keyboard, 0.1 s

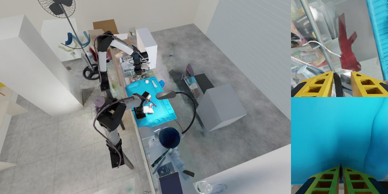R -46 903 417, -1 100 0, 29 0 -96, 3. L -59 899 858, 11 99 1, -2 1 -100, 22. Camera 930, 0 84 55, 100 0 0

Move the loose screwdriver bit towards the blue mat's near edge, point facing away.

R> f3 s1 e1 x3 L> x1
